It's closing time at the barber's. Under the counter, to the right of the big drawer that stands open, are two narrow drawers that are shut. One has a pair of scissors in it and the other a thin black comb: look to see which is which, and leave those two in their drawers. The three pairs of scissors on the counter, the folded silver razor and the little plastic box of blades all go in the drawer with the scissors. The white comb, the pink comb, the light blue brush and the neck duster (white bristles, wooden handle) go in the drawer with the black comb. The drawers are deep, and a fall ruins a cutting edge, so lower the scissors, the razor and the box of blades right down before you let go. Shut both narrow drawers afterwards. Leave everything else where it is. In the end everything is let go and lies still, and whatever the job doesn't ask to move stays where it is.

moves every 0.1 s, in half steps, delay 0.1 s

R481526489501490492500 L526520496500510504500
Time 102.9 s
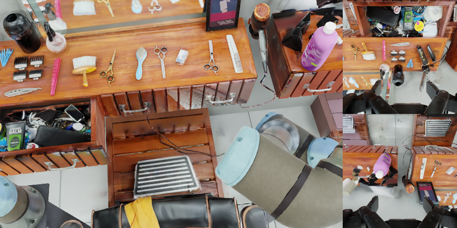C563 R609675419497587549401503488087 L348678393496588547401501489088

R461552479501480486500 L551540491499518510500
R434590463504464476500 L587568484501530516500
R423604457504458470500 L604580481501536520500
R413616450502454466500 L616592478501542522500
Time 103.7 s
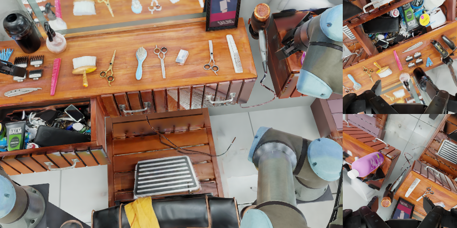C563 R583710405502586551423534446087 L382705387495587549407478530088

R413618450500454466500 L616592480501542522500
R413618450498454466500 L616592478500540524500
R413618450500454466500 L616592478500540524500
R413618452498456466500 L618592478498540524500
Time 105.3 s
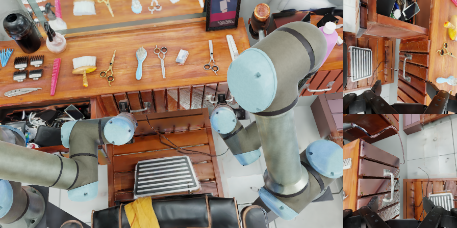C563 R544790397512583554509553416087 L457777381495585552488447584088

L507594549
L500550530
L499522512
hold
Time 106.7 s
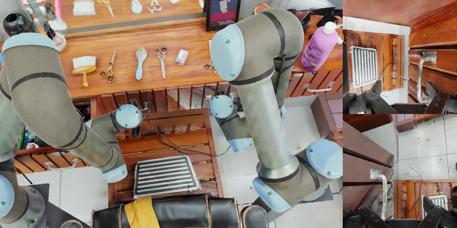C563 R547814409514590542510541409087 L456814399496591540489459591088

R505530508 L499528508
R504524506 L499524508
R502514500 L500514502
R502510498 L500510498
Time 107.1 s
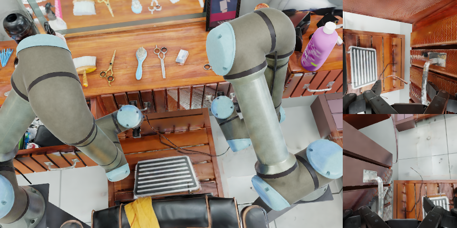C563 R548818410514590542510541409087 L456819400496591540490459591088

R503506482500500498500 L501504484
R506504468 L502504472
R510502441500502496500 L503502452
R511504423500504494500 L506500440
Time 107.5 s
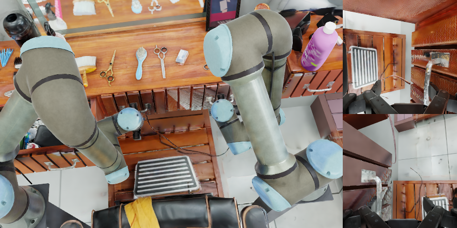C563 R548818406514589543510541410088 L457819396496591541489459591088

R515504395501504492500 L510500416
R516504383501504490500 L510500404
R519502369501504490500 L512502389
R519502369501504490500 L512500387
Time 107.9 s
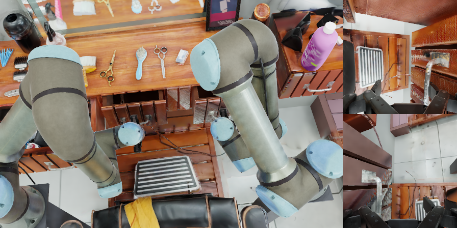C563 R551818386520588543510542410088 L459819380496591540489459591088

R521502367501504492500 L512500385
R519502371501504492500 L512500385
R518502387501504492500 L512502389
R515502403501502492500 L511502391
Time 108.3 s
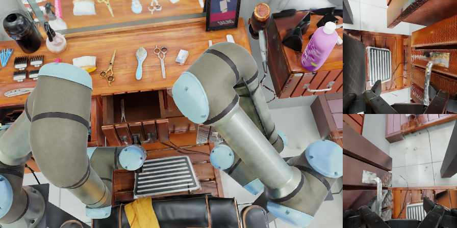C563 R554819363526587543510542410088 L461819359496591541489459591088

R511500431502502494500 L510500406
R508500446 L510500418
R504498474 L506500444
R503500490 L503500456
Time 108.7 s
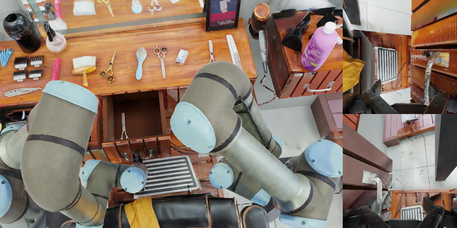C563 R555819352528586543510542410088 L463819344496591540490459591088

R493474487 L501500478
R484450477 L501500490
R476414470498500500500 L501474488
R476402474494500502500 L501446478
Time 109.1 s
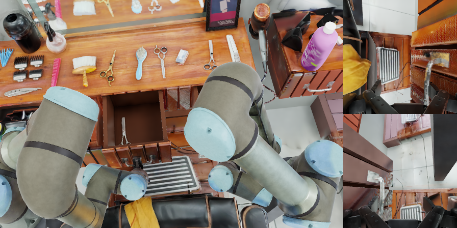C563 R553811349529586543510542410088 L463818341496591540490459591088

R479378487490502505467 L502412472498500500500
R482366495485502507467 L502400476496500500500
R485358517483508511469 L501378488490500499468
R484362531483512515486 L500366496486500499468
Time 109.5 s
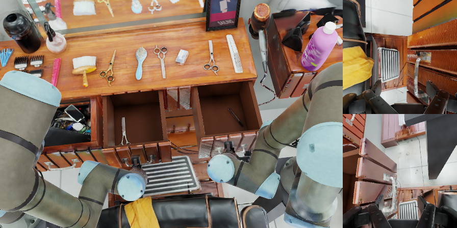C563 R550788347526590535508534406055 L463801337496592538490462592088

R487390573486530523500 L499358520482492495468
R487414601488544527500 L498362534480486493483
R493450632488558529500 L491392576481466487500
R495466638490560529500 L489416601479452485500
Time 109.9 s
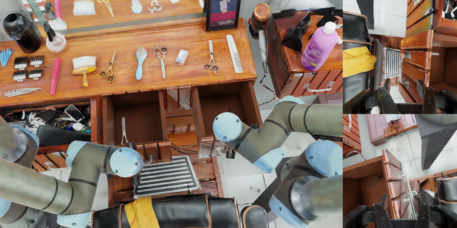C563 R548771363518596522480526405055 L463776342497596527480473594056

R498482644488562527500 L483454631481438485500
R496484644488562525500 L487468635481434485500
R496484642484564523500 L484484641483432487500
R497484640484564523500 L484484641483430489500
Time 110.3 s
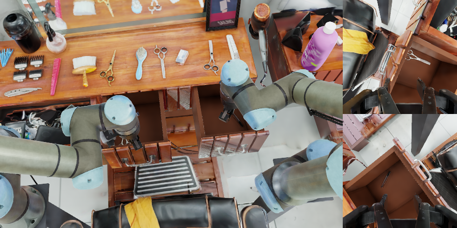C563 R547768389508599510442512420055 L460769367499599514442488581056

R496486620485556517500 L482484641483432491500
R497488602487546513500 L485484639482432493500
R498494554492524505500 L486486617486442495500
R500498524496510504500 L489490598488452499500
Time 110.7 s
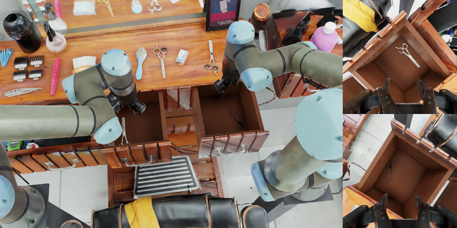C563 R547765409500600500420500441055 L457766392500600503414499550056

L493496552492474499500
L498498524496488500500
hold
hold
